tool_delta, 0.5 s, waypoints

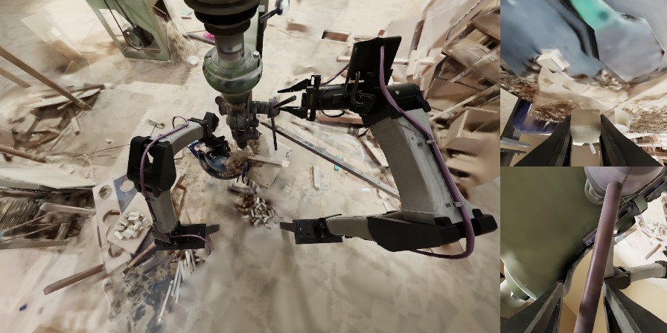R 90 295 307, -93 30 24, 8 76 -64, 36. L -116 677 329, 46 89 -7, 6 4 100, 23. Camera 713, 0 94 35, 100 0 0

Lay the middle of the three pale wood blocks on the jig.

R500500500500500500499 L493508497497496501477
